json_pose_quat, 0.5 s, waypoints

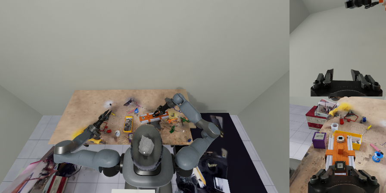R 470 -70 208, -17 69 -70, 97 23 0, 28. L 468 361 291, 60 -66 44, 35 -28 -90, 45. Camera -122 -9 1254, 62 3 -78, 1 -100 -3
{"right": {"position": [0.470, -0.070, 0.208], "rotation": [0.304, -0.571, -0.724, -0.239], "gripper": 0.028}, "left": {"position": [0.468, 0.361, 0.291], "rotation": [0.333, -0.174, 0.500, -0.781], "gripper": 0.045}}

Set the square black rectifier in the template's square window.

{"right": {"position": [0.472, -0.070, 0.205], "rotation": [0.301, -0.574, -0.722, -0.241], "gripper": 0.000}, "left": {"rotation": [0.332, -0.174, 0.499, -0.781], "gripper": 0.046}}
